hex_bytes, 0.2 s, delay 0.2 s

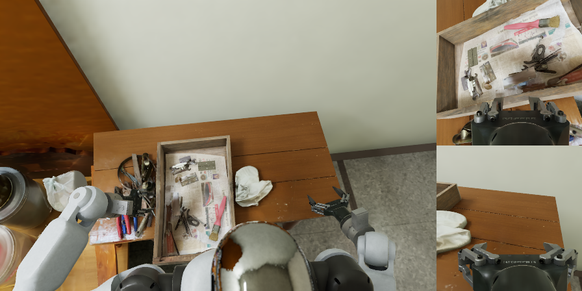R 382 1057 330, -24 57 78, 95 -1 31, 102. L -238 1055 287, 43 86 28, -8 34 -94, 47. Camera 1182, 0 90 44, 100 0 0

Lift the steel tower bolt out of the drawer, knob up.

80080080080080080000084E7D683872A7E99A6890
